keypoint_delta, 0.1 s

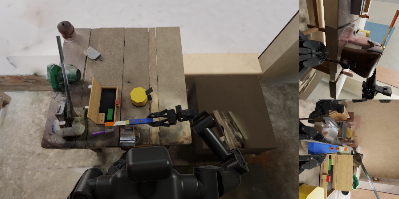R -7 1074 342, -98 19 -8, -8 0 100, 28. L -140 1253 179, 52 10 85, 83 -28 -48, 0. Camera 1265, 0 91 41, 100 0 0

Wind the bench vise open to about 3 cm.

R500500500498499527502500472 L518505502503487499503488500
